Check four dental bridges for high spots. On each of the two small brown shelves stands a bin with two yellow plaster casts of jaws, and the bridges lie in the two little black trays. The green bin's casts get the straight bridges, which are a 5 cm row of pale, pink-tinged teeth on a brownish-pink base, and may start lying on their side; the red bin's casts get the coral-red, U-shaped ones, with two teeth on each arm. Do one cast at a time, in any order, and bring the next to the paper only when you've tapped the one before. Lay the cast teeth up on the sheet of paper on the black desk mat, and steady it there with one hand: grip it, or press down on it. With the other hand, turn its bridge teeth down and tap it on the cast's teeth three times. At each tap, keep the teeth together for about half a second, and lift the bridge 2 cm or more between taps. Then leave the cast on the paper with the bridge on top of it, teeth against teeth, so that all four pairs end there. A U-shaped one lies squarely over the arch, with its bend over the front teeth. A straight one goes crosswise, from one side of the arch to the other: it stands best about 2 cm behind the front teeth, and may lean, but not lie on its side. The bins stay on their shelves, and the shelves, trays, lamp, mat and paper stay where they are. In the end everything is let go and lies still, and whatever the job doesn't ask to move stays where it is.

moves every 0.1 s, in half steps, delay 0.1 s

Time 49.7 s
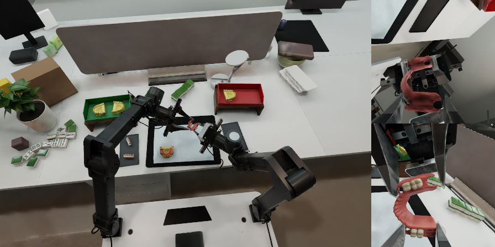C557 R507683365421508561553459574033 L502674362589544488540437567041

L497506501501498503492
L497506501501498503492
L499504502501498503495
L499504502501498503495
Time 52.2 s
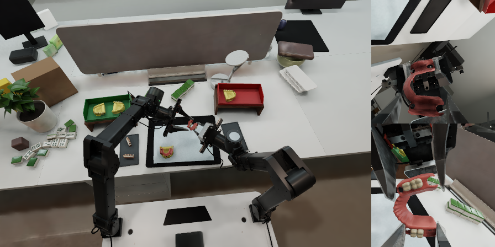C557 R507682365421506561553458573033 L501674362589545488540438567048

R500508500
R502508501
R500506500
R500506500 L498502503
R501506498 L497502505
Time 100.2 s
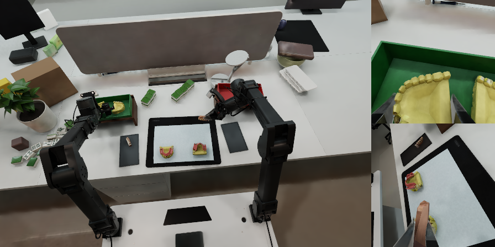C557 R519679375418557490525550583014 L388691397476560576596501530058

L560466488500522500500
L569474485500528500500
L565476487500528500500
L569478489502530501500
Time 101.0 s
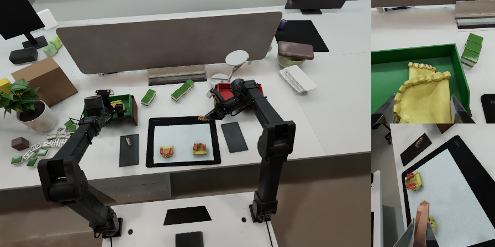C557 R519679375418557490525550583014 L411683393501560580600500499058

L570490488500530500500
L571492489501530498500
L575496486503532499500
L570494488503530499500
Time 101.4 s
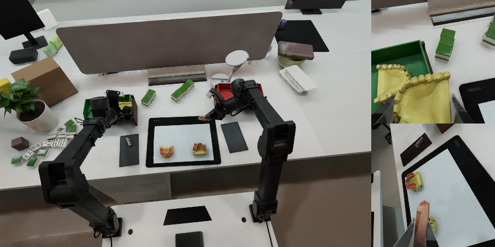C557 R519679375418557490525550583014 L424683390515560578598500481058

L571494489503530499500
L576496489503532499500
L571498489503530499500
L572502487503530499500
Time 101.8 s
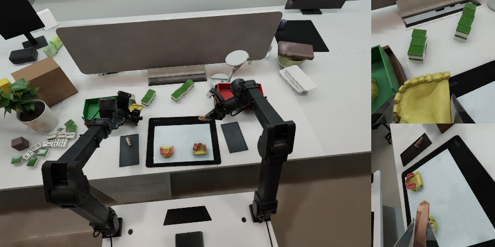C557 R519679375418557490525550583014 L437683388529560575593500464058

L575506486502532501500
L570506488500530500500
L571506489501532498500
L575506491503532499500
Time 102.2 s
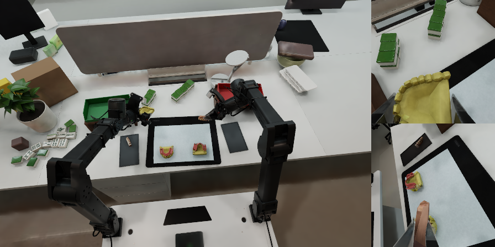C557 R519679375418557490525550583014 L449685386541560568585500448058

L570504490503530499500
L571504489503532499500
L574506488503534499500
L568508486501530498500
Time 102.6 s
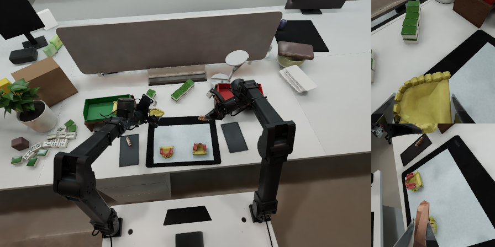C557 R519679375418557490525550583014 L463688385554560559573501432058

L571510486501532498500
L575512486502534497500
L569512485501530498500
L569512485501532498500
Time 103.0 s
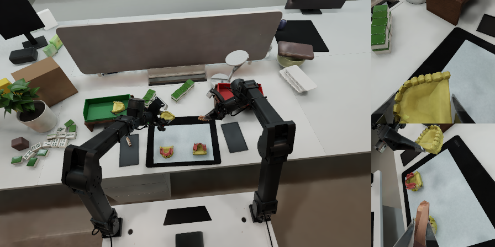C557 R519679375418557490525550583014 L474691383563560549561501421058

L572512487502534497500
L565514484500530496500
L568518482499532497500
L572518484501534498500
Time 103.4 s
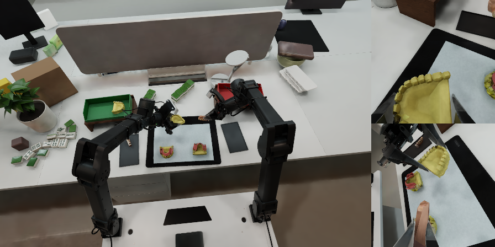C557 R519679375418557490525550583014 L485695381570560538546501411058

L564518482501532498500
L565522480499532497500
L568526482500534496500
L558524483499530497500
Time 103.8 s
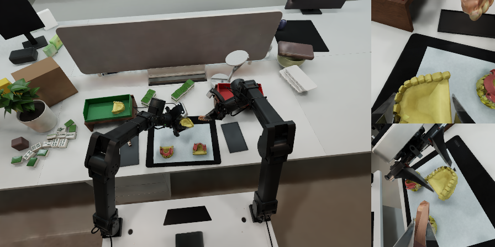C557 R519679375418557490525550583014 L497700380576560524530501405058

R498516506512494500500 L555532481499532497500
R495532511525486502500 L557536482500536496500
R495530511525488502500 L542530482499528497500
R493536515529486502500 L531532482498518496500
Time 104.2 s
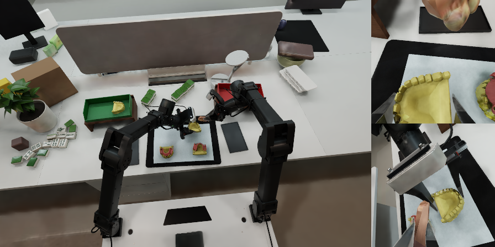C557 R519682376418557491521544587014 L507709379579561511512501401058

R492544516536482504500 L525532490499512494500
R488550519541478503500 L519532493499510494500
R488550519540478504500 L513520491500506496500
R491534513528486501500 L510500495502506494500
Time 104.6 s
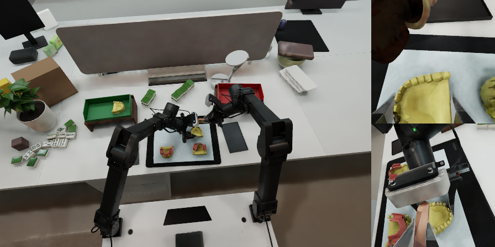C557 R517690378417556494509523597014 L509717378579561506507501400058

R491530511525488502500 L509498494500504496500
R489530510525488502500 L507500493
R491530511525488502500 L505502492
R492524509518490502500 L505502492
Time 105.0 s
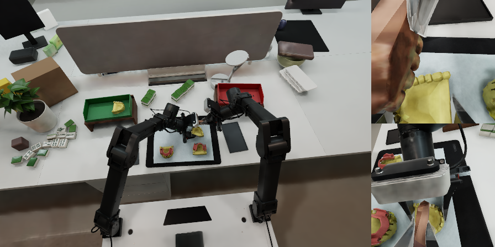C557 R516695379417556496503511599014 L510717378580560506507502400058

R491522506516492501500 L505502492
R491520504513492501500 L504502490
R490518505513492501500 L504502490
R490518505513492501500 L504502490
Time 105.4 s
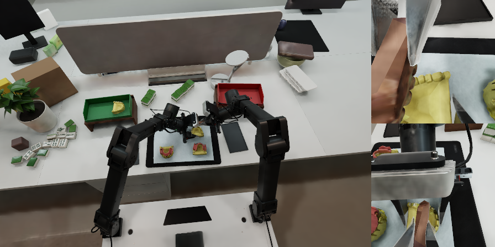C557 R515698379417555497498502600014 L510717378580560506507502400058

R491520504513494501500 L504502490
R492516502511494502500 L504502490
R495508504506496502500 L504502490
R496504502 L503502492
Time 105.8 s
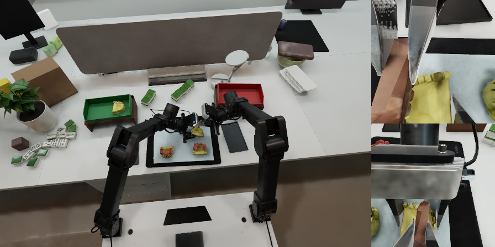C557 R514700379416555498495496600014 L510717378580559506506502400058

R496504502 L502502494
R496504502
R498504503
R498502503
R496502502
R496502502
R498504503
R499504502
R497502501
R496502502
R497502501
R497502501
R497504501
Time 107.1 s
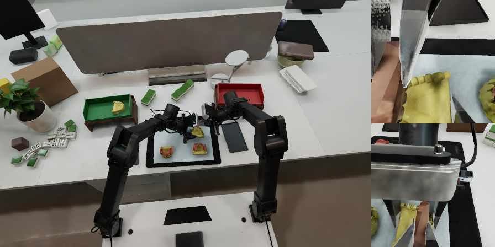C557 R514700380416555498494496600013 L510717377581559505505501400058

R497504501
R496502502
R493526503506498499500 L493516500
R489552502510496499500 L484530499
R494560501507498500500 L486528500
R504554505 L487528501498498506500
R505530508 L487528501496496510500
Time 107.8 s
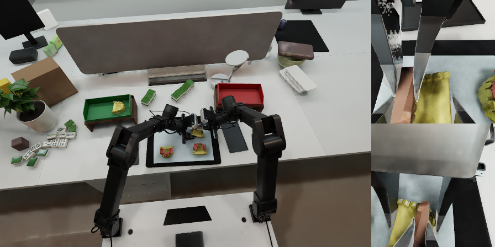C557 R512708379416554498493493600013 L510717377583556504503502400058

R505520508 L487528501496496510500
R503518507504500493500 L486526500498496511500
R504518505504500493500 L486526500498494511500
R503514507503500495500 L487526501498496511500
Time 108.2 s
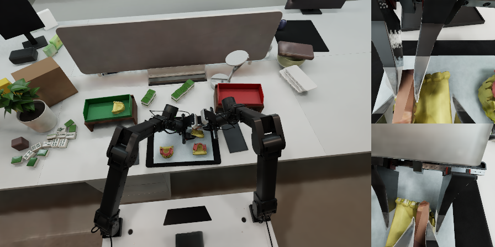C557 R512709379415552498493492599014 L510717377583555503503502400058

R501510506502502494500 L486526500498496511500
R500488504502502494500 L486528500498494511500
R498466506502500494500 L486526500498494511500
R500450504 L487526501498494511500
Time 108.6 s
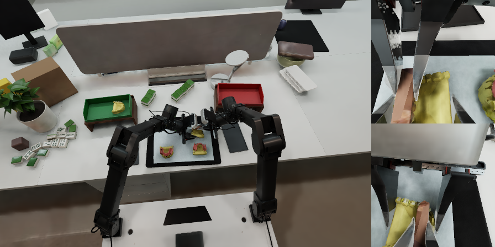C557 R513707379415553498493492599013 L510717377584555503503502400058

R499450502 L487528501497494512500
R501504498 L487526501497494512500
R500552500 L486528500497494512500
R503568502 L486528500498494511500
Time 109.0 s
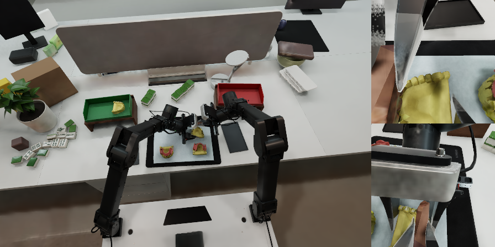C557 R512703379415553498493492599013 L510717377584555503503502400058

R507560507 L487526501498494511500
R505534508505500496500 L487526501497494512500
R504518505505502496500 L486528500497494512500
R504518505503502495500 L486528500497494512500
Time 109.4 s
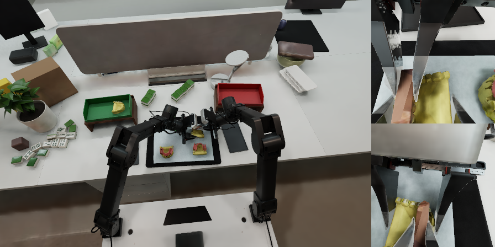C557 R512709379415552497492492599014 L510717377584555504503502400058

R506520506503502492500 L487526501498496511500
R504514505503502492500 L487526501498496511500
R501510506503502492500 L486528500498496511500
R500488504503502492500 L486526500498496511500
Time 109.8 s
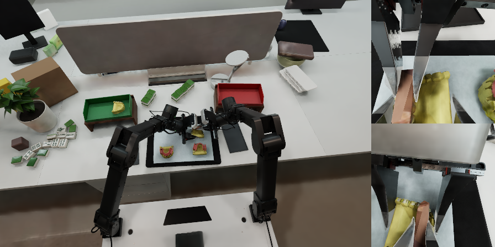C557 R512709379414552498492492599014 L510717377584555504503502400058

R501466506503502492500 L487526501498496511500
R500450504 L487526501498494511500
R501452503 L487526501498494511500
R500506500 L487528501498494511500
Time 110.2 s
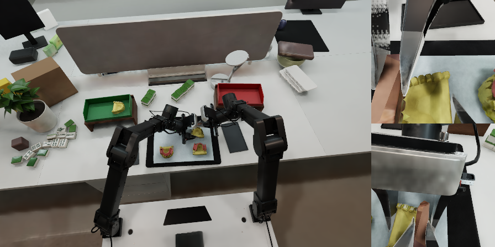C557 R512702380415553499493490599014 L510717377584555503503502400058

R502554501 L487526501497494512500
R505568503 L487526501497494512500
R508560505 L486528500497494512500
R505532508 L486528500498494511500
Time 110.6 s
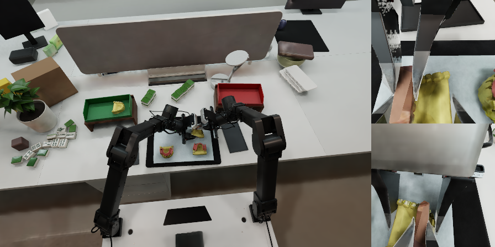C557 R512708379415553498493492599014 L510717377584555503503502400058

R503518507 L487526501498494511500
R504518505502502494500 L487526501497494512500
R504518505502502494500 L487526501497494512500
R504514505502502494500 L487528501497494512500
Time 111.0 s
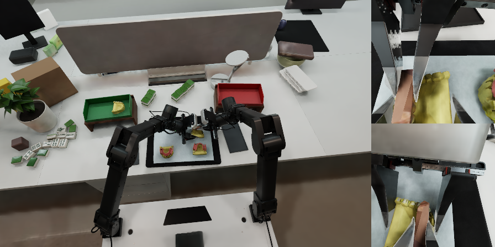C557 R512709379415552498493492599014 L510717377584555504503502400058

R501510506502500494500 L487526501498494511500
R500488504502500494500 L494510501498494511500
R498464503502502494500 L503494502498494511500
R499452502 L503496502498494511520
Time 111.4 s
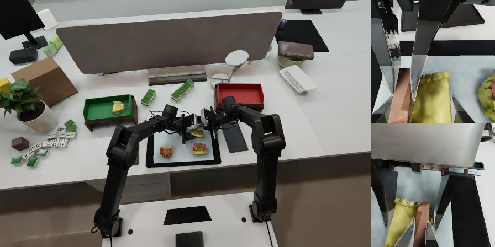C557 R512706379415553498493492599014 L511717377583556504503501400058

R499452502 L501498503499496509520
R502476501 L500494507501498503512
R502508501508500495500 L499490513
R502526501514500497500 L499492513
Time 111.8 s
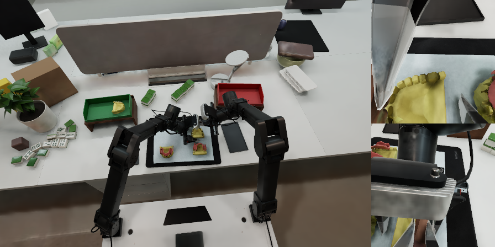C557 R512700379415553499493491599014 L511718375580560502504499400077

R502530504518500497500 L499490513
R500518507515502498500 L499490513506498499500
R499512509511502498500 L494484513506498499500
R499510509507500497500 L491480513506496499500
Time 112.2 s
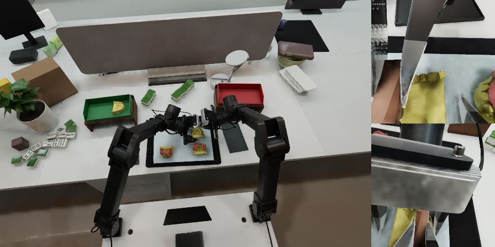C557 R512704378415553502493485599014 L511718375580560502504499400077

R501514506 L488476511506498499500
R501516506 L488470511507498497500
R501520506 L490468512507498497500
R500518504 L492472512507498497500
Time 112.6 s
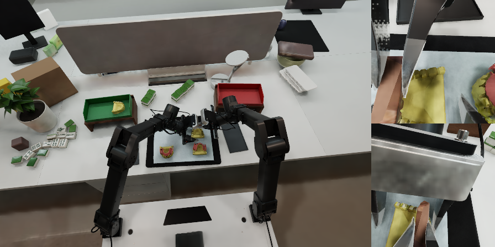C557 R512705379415553503493483598014 L509717375580560502504498400077

R500514504 L495476511505498496500
R500510504 L498478511505500496500
R502510504 L500480512505500496500
R502510504 L501478510507500497500
